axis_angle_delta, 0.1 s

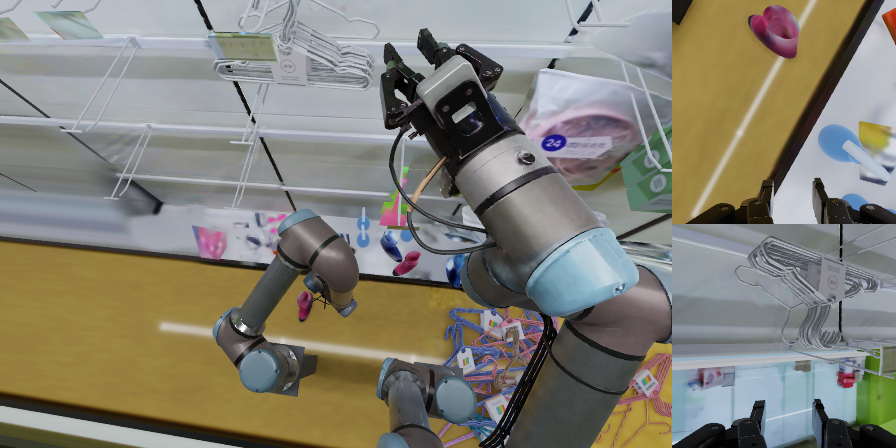R 424 -35 1608, 87 49 0, -49 87 1, 41. L 434 111 429, 9 -2 -100, 87 48 6, 34. Camera 81 -13 1883, 37 12 -92, 12 -99 -8

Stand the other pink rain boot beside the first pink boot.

right position: 0.0 0.0 0.0; rotation: 0.95 -0.20 -0.24 0.1; gripper: 4.0
left position: 4.6 -7.6 -3.8; rotation: 0.31 0.40 0.86 1.7; gripper: 3.4
